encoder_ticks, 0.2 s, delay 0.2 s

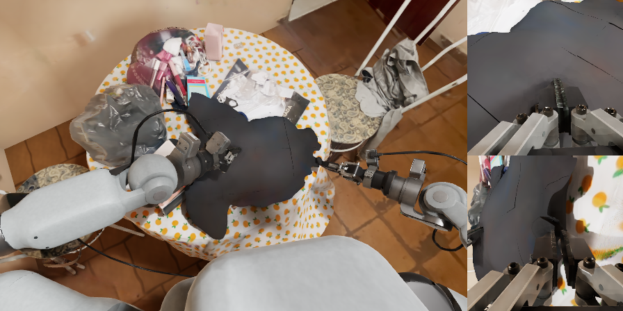R joints -155 28 95 125 128 -32 -13, 335 -261 44, 56 68 -47, -10 -51 -85, 10. L joints 149 31 -107 -132 -103 26 -19, 399 -22 80, 39 -65 -66, -79 -60 13, 0. Camera 99 36 782, 38 -5 -92, -14 -99 0
280,2365,3127,3470,3502,1687,1895,10,3740,2396,831,546,875,2343,1828,0

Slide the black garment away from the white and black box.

280,2365,3126,3469,3500,1687,1893,0,3742,2396,834,547,873,2348,1829,0
